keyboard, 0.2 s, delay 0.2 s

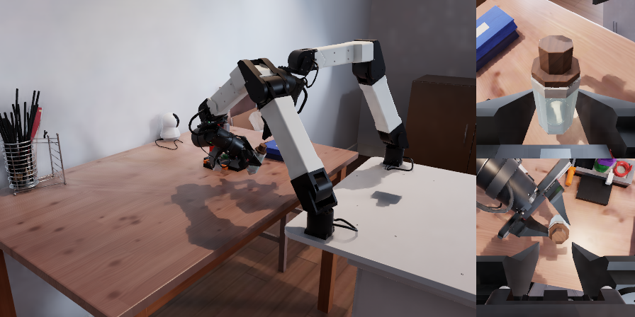R 94 339 1193, -38 91 18, 44 1 90, 43. L 62 428 1217, 72 58 38, 25 30 -92, 37. Camera 502, 0 33 94, 100 -1 0

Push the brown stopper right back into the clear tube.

R> r1 s1 z2 L> x37
